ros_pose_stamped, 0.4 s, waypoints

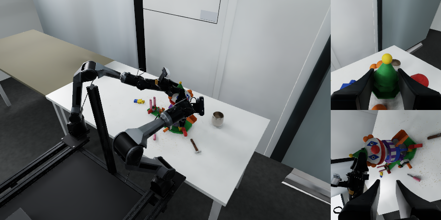R 239 -221 297, 62 46 -63, -51 -37 -77, 25. L 419 -94 262, 72 -63 -30, -65 -76 4, 40. Camera -458 -636 948, 63 45 -63, 59 -81 1
right_pose: {position: {x: 0.2389, y: -0.2209, z: 0.2970}, orientation: {x: -0.806, y: 0.410, z: -0.193, w: 0.382}}
right_gripper: {position: 0.0251}
left_pose: {position: {x: 0.4195, y: -0.0937, z: 0.2624}, orientation: {x: 0.759, y: -0.269, z: 0.551, w: 0.219}}
left_gripper: {position: 0.0395}

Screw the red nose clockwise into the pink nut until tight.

left_pose: {position: {x: 0.4317, y: -0.0999, z: 0.2622}, orientation: {x: 0.769, y: -0.270, z: 0.540, w: 0.210}}
left_gripper: {position: 0.0271}
